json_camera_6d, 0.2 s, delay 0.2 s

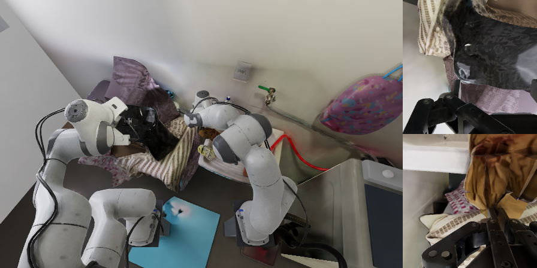R 9 -43 1268, 1 51 86, -33 81 -48, 9. L -360 -48 862, 0 6 100, -100 0 0, 87. Camera 1106, 3 -51 -86
{"right": {"position": [0.009, -0.043, 1.268], "rotation": [0.944, 0.281, -0.172, -0.329, 0.815, -0.477], "gripper": 0.009}, "left": {"position": [-0.360, -0.048, 0.862], "rotation": [0.001, 0.998, -0.056, -1.000, 0.001, -0.003], "gripper": 0.087}}

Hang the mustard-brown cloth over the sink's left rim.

{"right": {"position": [0.002, -0.036, 1.277], "rotation": [0.941, 0.300, -0.155, -0.337, 0.804, -0.490], "gripper": 0.000}, "left": {"position": [-0.360, -0.048, 0.862], "rotation": [0.001, 0.998, -0.056, -1.000, 0.001, -0.002], "gripper": 0.087}}
